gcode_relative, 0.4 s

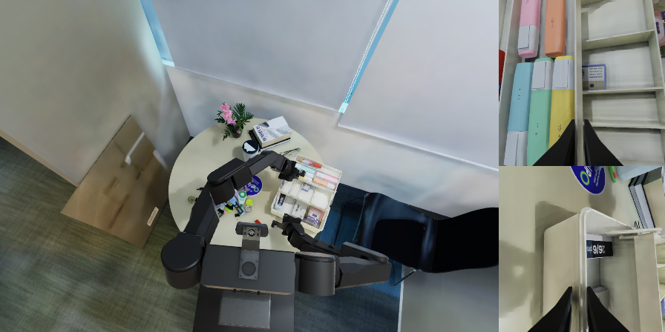R 310 -165 80, 76 25 -60, 65 -26 71, 13. L 489 -204 164, -2 -64 -77, -90 34 -26, 8. Camera -102 0 1388, 46 3 -89, 8 -100 1

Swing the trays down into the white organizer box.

T1 G91 G1 X-0.2 Y1.2 Z-0.2 A0.0 B0.0 C0.0 S12.7
T2 G91 G1 X-37.3 Y15.1 Z16.6 A3.6 B7.2 C0.3 S6.0
